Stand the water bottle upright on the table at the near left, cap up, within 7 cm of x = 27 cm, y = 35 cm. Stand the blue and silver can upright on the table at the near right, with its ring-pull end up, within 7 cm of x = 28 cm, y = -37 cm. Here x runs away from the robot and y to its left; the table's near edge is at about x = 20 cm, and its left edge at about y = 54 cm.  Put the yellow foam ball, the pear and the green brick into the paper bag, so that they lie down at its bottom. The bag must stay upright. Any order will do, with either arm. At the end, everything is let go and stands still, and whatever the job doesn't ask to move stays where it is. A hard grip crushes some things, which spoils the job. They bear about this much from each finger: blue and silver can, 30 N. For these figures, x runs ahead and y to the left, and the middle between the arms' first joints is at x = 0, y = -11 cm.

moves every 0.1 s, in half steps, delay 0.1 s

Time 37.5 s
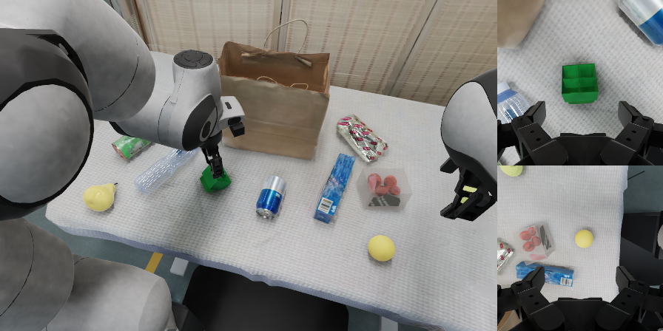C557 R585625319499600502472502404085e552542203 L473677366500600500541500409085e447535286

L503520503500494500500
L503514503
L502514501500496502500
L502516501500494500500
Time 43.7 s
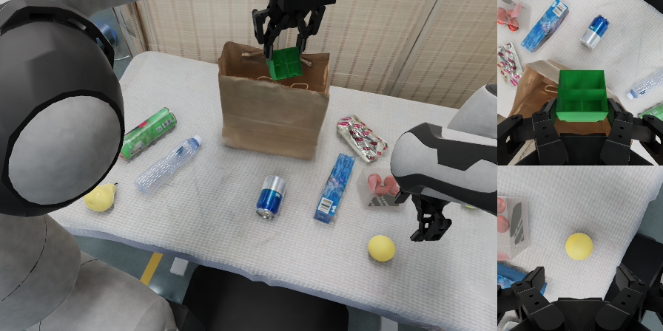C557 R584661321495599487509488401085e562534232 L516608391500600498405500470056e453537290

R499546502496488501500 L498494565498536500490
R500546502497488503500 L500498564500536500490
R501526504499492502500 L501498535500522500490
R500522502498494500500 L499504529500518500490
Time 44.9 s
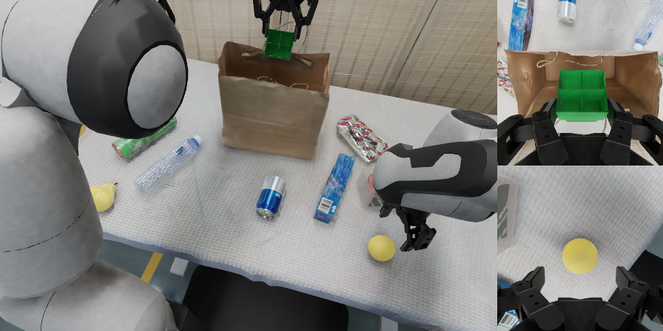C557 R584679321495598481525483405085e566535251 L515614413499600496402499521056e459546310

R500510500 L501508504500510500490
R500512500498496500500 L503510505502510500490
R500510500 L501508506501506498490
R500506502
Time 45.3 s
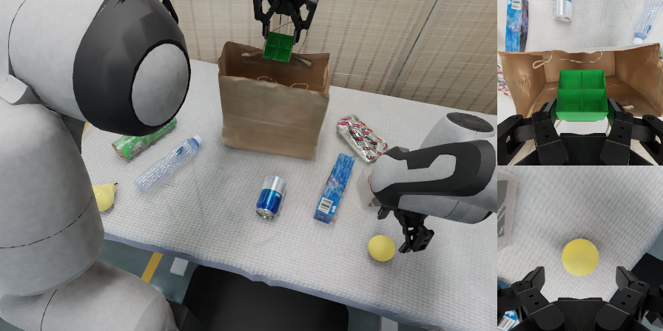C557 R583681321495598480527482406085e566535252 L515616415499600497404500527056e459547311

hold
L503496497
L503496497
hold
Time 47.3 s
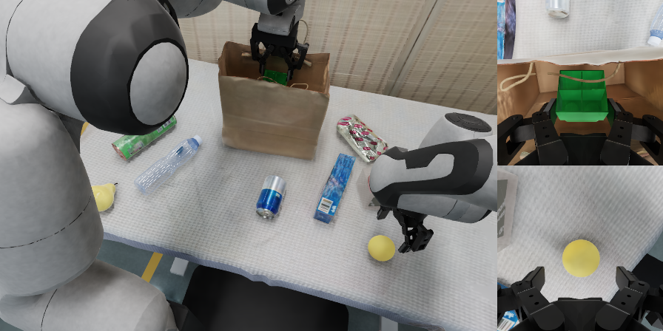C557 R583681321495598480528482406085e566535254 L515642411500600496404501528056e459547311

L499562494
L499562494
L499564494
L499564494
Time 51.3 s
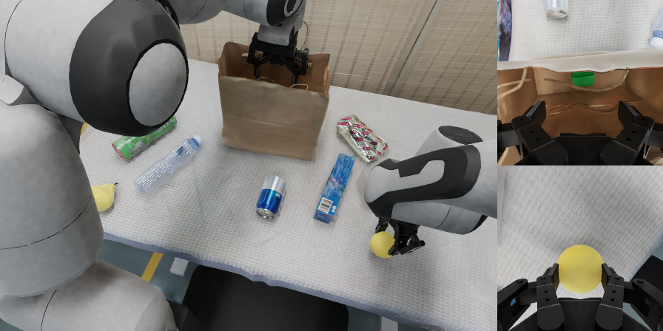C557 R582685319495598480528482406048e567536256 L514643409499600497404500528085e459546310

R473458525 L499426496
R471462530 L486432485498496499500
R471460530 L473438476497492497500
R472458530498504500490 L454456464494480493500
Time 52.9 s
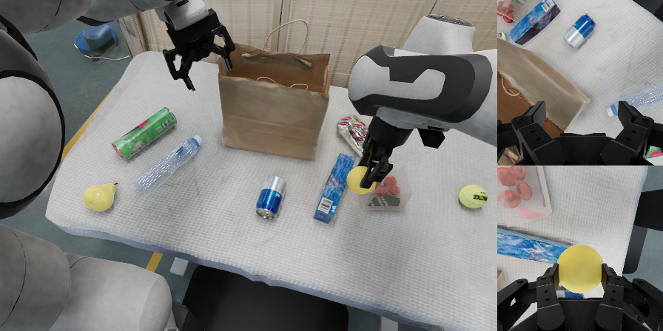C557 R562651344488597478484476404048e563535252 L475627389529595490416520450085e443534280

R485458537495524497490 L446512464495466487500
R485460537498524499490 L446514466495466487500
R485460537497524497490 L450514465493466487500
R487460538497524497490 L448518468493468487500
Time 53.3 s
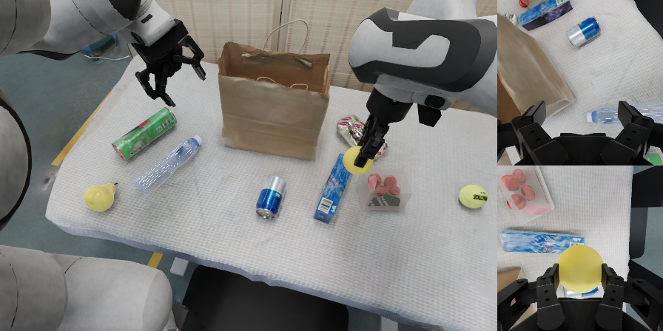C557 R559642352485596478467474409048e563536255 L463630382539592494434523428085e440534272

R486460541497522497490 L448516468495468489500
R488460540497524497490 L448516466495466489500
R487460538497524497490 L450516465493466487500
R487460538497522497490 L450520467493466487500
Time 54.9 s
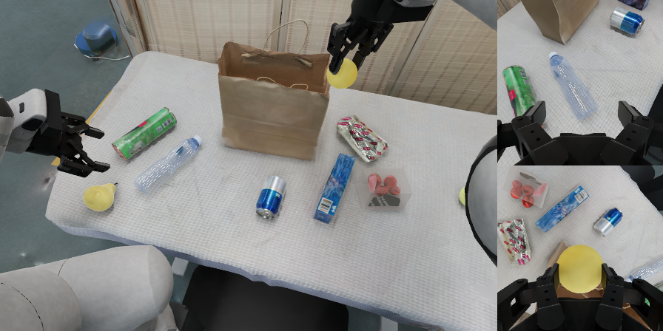C557 R547611386484598489411481459048e562542273 L416651355556577530539507408085e437535256

R475478548502530493490 L455526468493466489500
R473484546502528493490 L457526468495468489500
R471486547504528493490 L456528466495468487500
R469490547504528493490 L456530466493466489500
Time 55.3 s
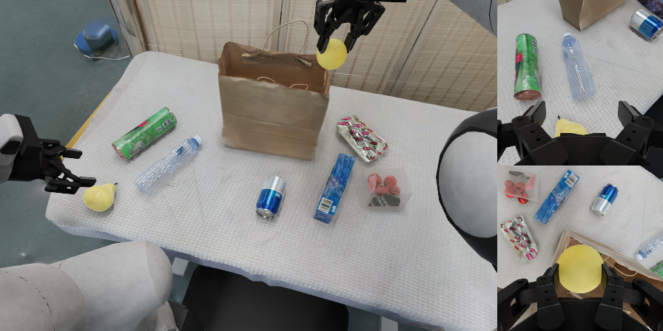C557 R542607396487599495403486480048e560545279 L405658347554575540562497421085e436535257

R467494548505528495490 L457528468493466489500
R466504546505530495490 L461530467495466489500
R468510543507530494490 L461534467495466489500
R480508526503516495490 L478520485499482494500
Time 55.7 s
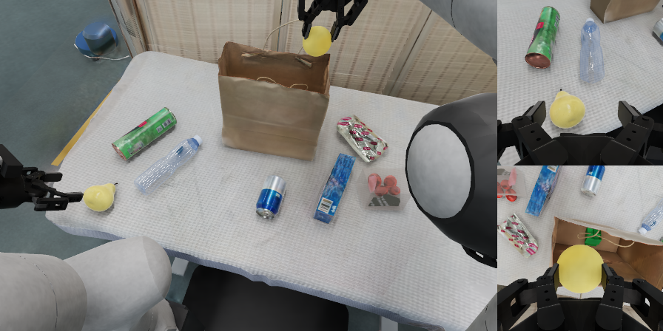C557 R534607405490599501401490501048e557549285 L395665339548573549580487441085e434535260

R485512520503514497490 L485518491499486494500
R488514519503518497490 L481518490498480492500
R481520521505516497490 L477526483499480494500
R485514512503510495490 L488512493499488496500
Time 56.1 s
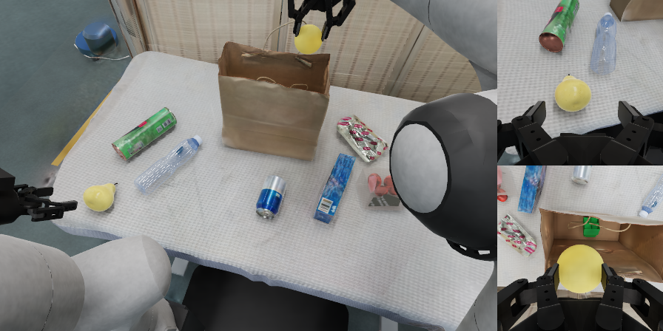C557 R531609409491600504401491512048e555551287 L391670336544573553586482453085e431535264

R496512509503510497490 L497512503500490498500
R500514506501510498490 L500514506499490496500
R497518505501508498490 L501518506499490496500
R495514505501508498490 L500514506501492498500
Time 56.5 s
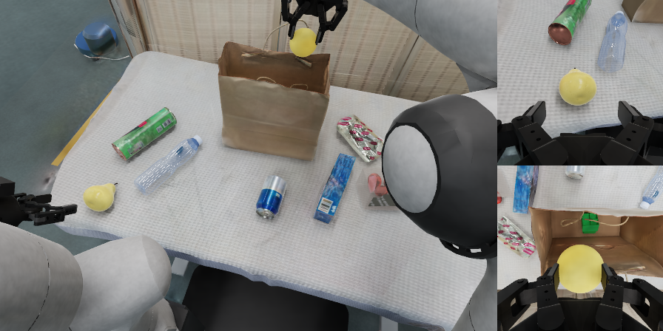C557 R529613411493600506402492520048e554552288 L389674335541573555590478462085e429535268

R497510505504508499490e482498494 L498508507502492500500
R499512504504508499490e482498494 L501510506501494498500
R494512501502506500490 L501510506501494498500
R499508502501506498490 L501508506501494498500
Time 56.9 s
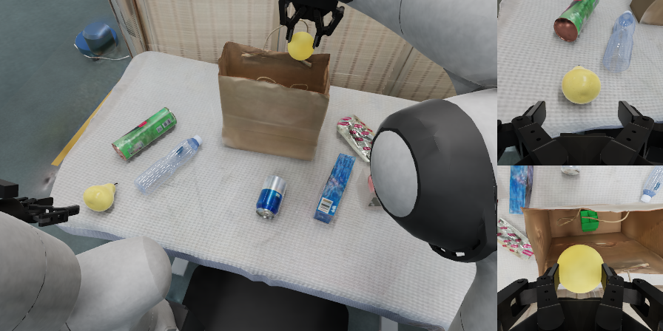C557 R528616411494600508403493525048e552552288 L388677335538573557592477468085e427535272

R501502504 L501502506
L501496506
L501496506
L501496506
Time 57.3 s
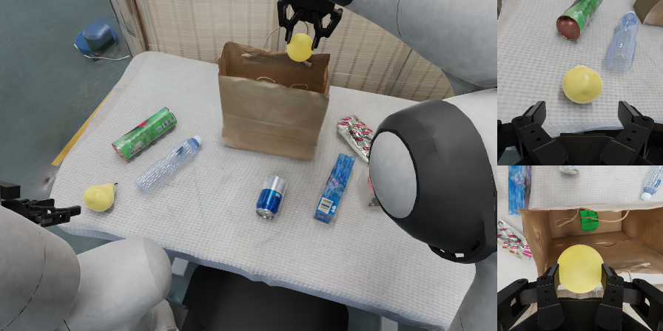C557 R528616411495600508404493526047e551551288 L388679335538573557592476470085e426535274

L501496506
L501496506
L501496504
hold
hold
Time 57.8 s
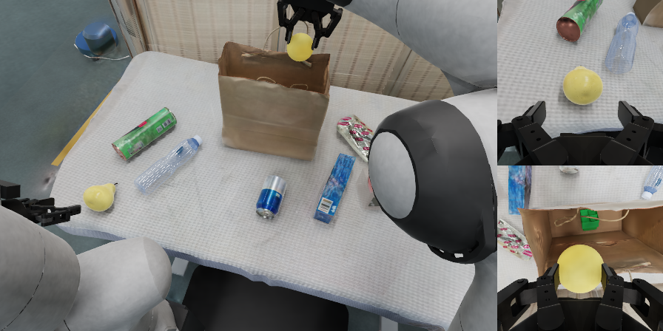C557 R528616412496600509404493527047e551552287 L388678335538572558592476469085e426535274

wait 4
R478504502503498503490
R456508505505496505490
R437512506507494504490
R438510507509494504490
R440508507510496506490
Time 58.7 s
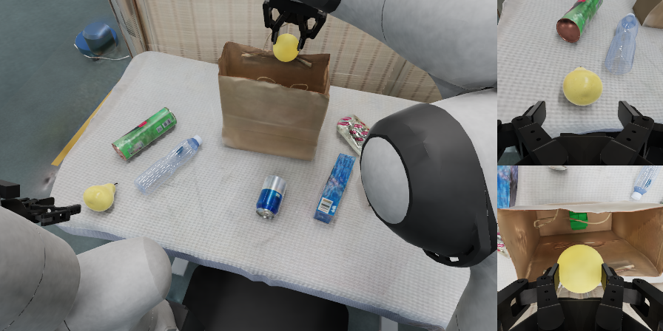C557 R520618413493599512403490524047e549552287 L388678336538572558592476469085e426535273

R441510505508496506490
R441516505505496505490e471506499
R442522507505496503490e466512503
R461540500496496499490
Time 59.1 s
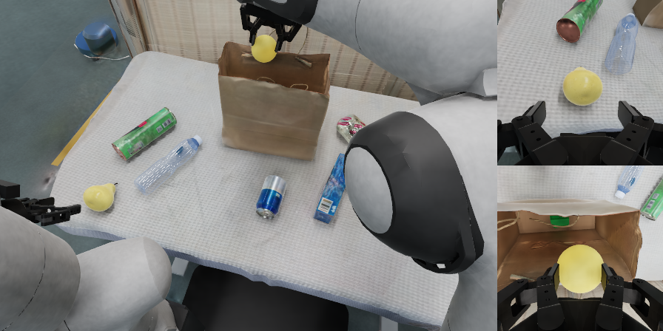C557 R505621414489598518403486519047e545553288 L388678336538572558592476469085e426535273

R484556494485498498490
R503562495480500495490
R495558495480500495490
R491558490480500495490e471544532
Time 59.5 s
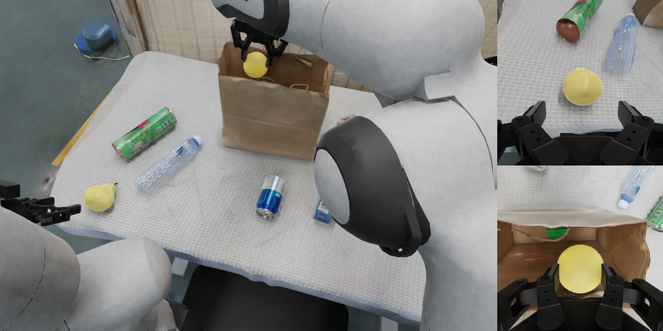C557 R502631413491599510402490519047e541558292 L388678336538572558592476469085e426535273

R498558490480500495490e469548531
R498558492482498494490
R498558492484500494490
R499558494489500497490 L502502500
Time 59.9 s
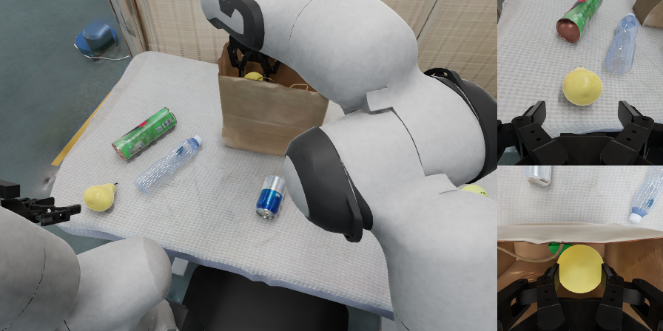C557 R501646411497600494402498520047e535569299 L388678336538572558592476469085e426535274

R497558495492500500490 L502502501
R496560493 L512518515
R499562494e478510495 L520536530
R498556492e473506492 L526550537
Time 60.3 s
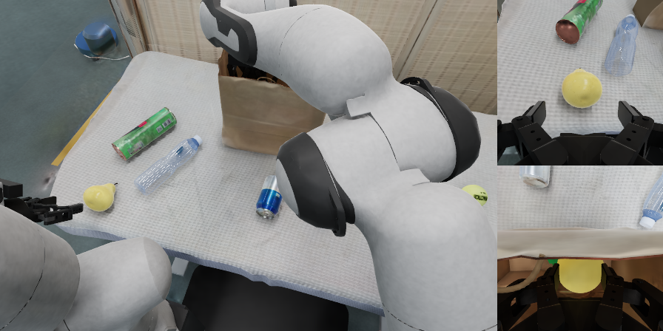C557 R501659409498599489402501520047e533575302 L390680337538572559592476469085e426536276

R496546493 L517544535
R497536495 L509530529
R504518499 L505516513
R500516498 L505516511
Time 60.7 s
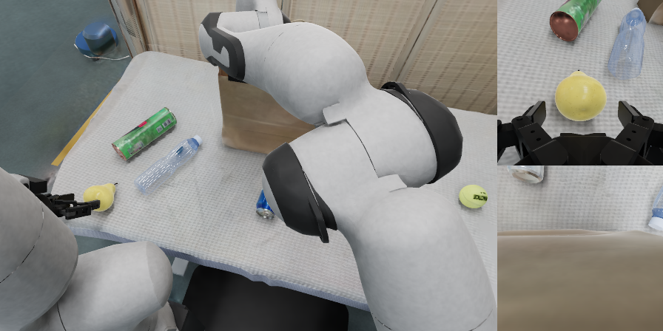C557 R500669408499599489402501520047e529576302 L394688343538572558592476469085e423538289

R497516497e484506494 L505514513
R499522496e480508495 L508520515
R500518498 L505516513
R500512498 L501512510
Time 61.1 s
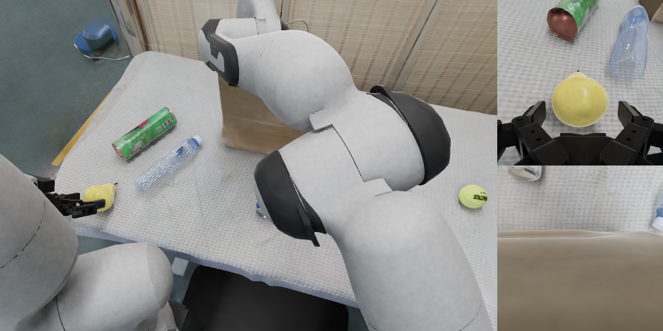C557 R500672408499599489402501520047e527578302 L396690346538572558592476469085e422540294

R502510500 L502512510
R500514498 L504514509
R500516498 L505514511
R500510498e484506494 L501508506
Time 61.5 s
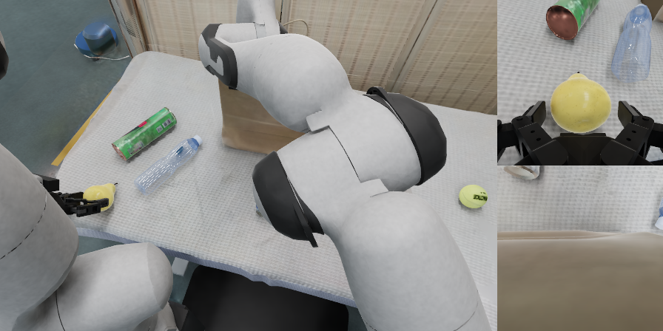C557 R500675408499599489402501520047e527579302 L397692347538572558592476469085e421541297

Re484504494 L499504502
hold
hold
hold
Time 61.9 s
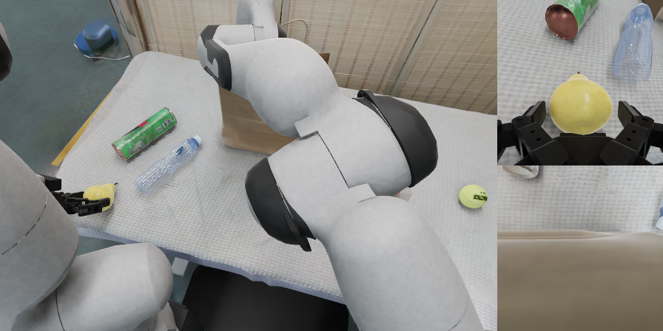C557 R500675408498599490402501520047e525579301 L397693348538572558592476469085e421541299

hold
hold
hold
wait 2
R502502500500500500538 L500500500500500500460
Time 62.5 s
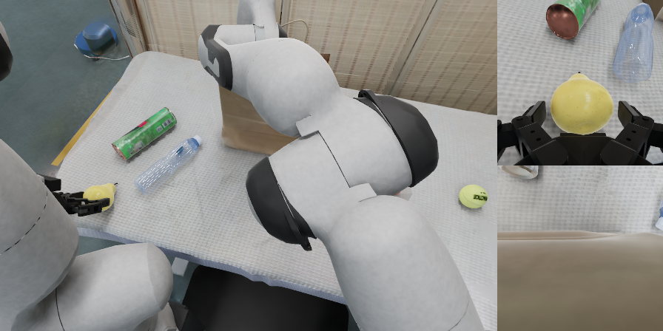C557 R500675408498599489402500520047e525579301 L397693348538572558592476469085e421541299

R502500500500500500538 L500500500500500500460
R501476504500500500538 L500500500500500500460
R501450506500500500530 L500500500500500500460
R504428507500500500522 L502500500498500500460
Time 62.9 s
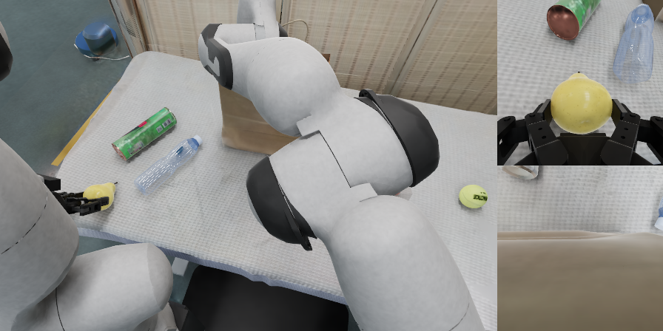C557 R500673408498599489402500520067e525579301 L397693348538572558592476469066e421541299

R503422505500500500513e498486490 L502500500498500500460
R503428505500500498505e496492493 L502478500498500500460
R500432506 L502456500
R500430508 L505432503505510503490
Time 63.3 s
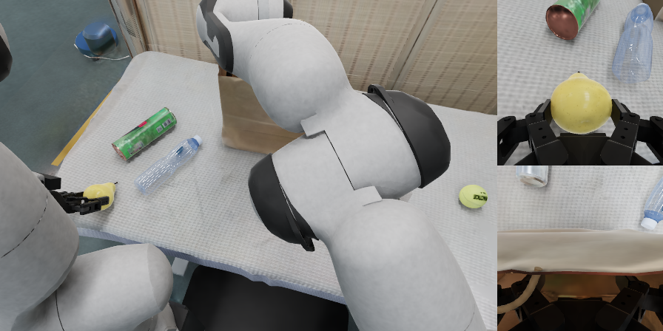C557 R500659409498599489402500520085e526576300 L397691348538573557592476469066e423540296

R506428509 L509428502506522507490
R504428507 L518434506506526507490
R501428506 L523436511506526507490
R501430506 L532440512506528507490
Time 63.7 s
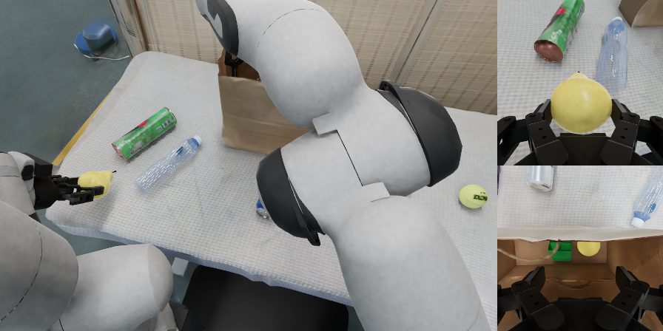C557 R501645411497599489402500520085e528576301 L400677350543572554587483454066e428535278

R504430507 L535442516504528509490
R507438502503486497500 L538444519504528509490
R510444498505472497500 L540446519504526509490
R517456485505466497500 L540448519506526507490
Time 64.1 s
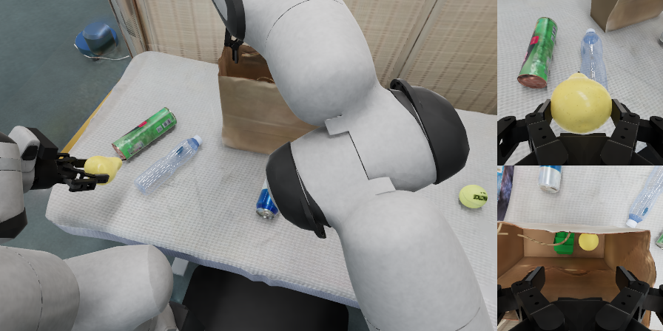C557 R501632412499600490401500512085e531576302 L408665354549573547576491435066e433535265

R526460479505466497500 L542450520506528507490
R533470475507466496500e489440447 L542452520506528509490
R529474476507464496500e490442445 L541452523504528509490
R526482473507466496500 L545452522506528509490
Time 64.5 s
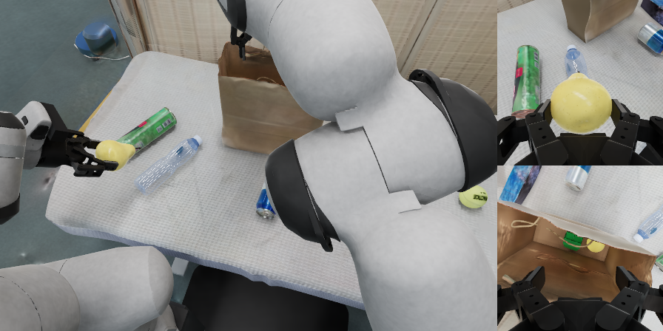C557 R506625408503600495401502486085e530566295 L417656358554574540560499420066e436535258

R530484474507466496500 L545454522506530509490
R534484471506466499500 L545454522507530511490
R532486471506466499500 L543456522507530511490
R530490472507464496500 L545456524507532511490
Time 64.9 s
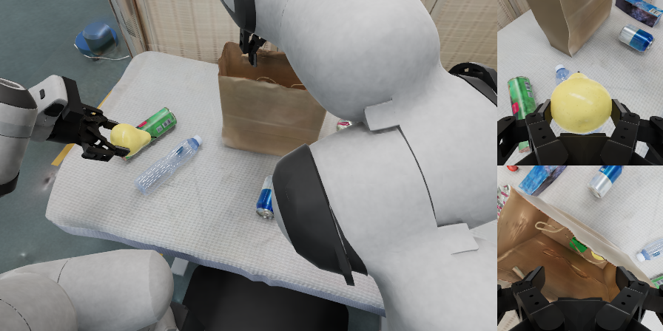C557 R512623403505600500408505460085e532556284 L427646363557576531540507409066e438536254

R529494470507464496500 L547458523507532511490
R529494468508466498500 L545458524507532511490
R531494469508466498500 L545460524507532511490
R529498468507466496500 L545462524507534511490
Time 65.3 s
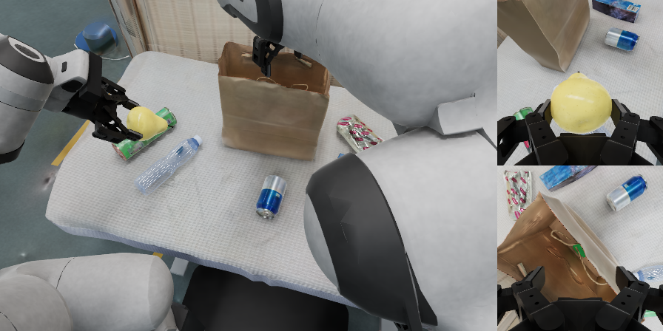C557 R518622397507600507423509437085e537547275 L438638369557579521515515402066e438536254

R525502467507466496500 L546462526507534511490
R525502467508466498500 L546464526505532511490
R527502466506466499500 L546464526507532511490
R526504464506466499500 L548464525507534511490
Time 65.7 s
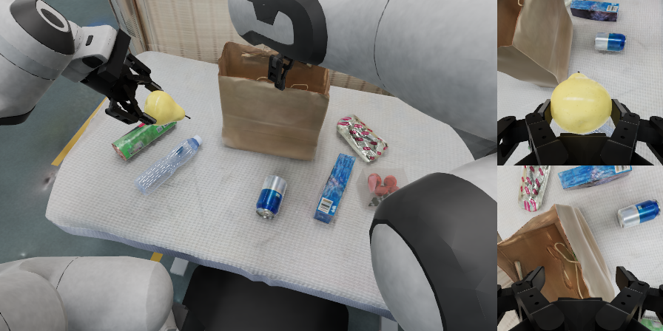C557 R522623391506599513440514421085e544541267 L447631373555583512492520402066e438535257

R521506468508466498500 L546466526507534511490
R518508466508464498500 L546466526507532513490
R520508466507466496500 L548466527507532513490
R518508466505466497500 L548468525505534511490
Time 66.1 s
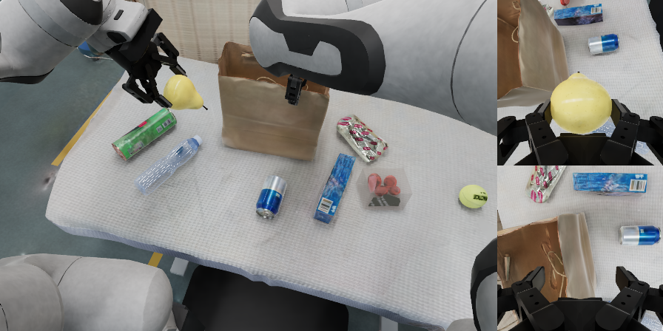C557 R526625384504598518464518409085e554537260 L459624379550586504465524409066e438534262

R516508465506466499500 L548468527505534511490
R516510465506466499500 L547470529507532511490
R516510465508466498500 L548468527507532513490
R514512466508466498500 L548470527507534513490
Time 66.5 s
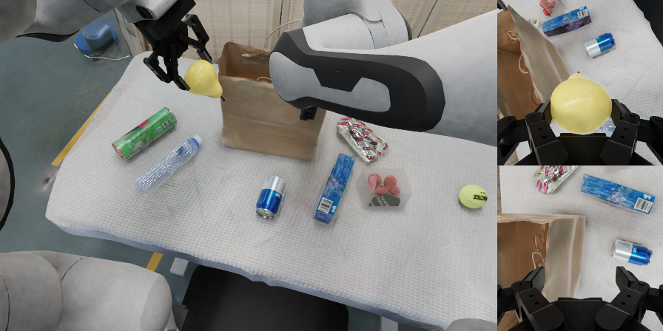C557 R529628375500597523493523403085e565535252 L472618385542591495438525425066e440534270

R514510466508466498500 L549470529507534513490
R514512466506466499500 L551474528507532511490
R514512466506466499500 L548474527507532511490
R512512466506466499500 L549474529507532513490
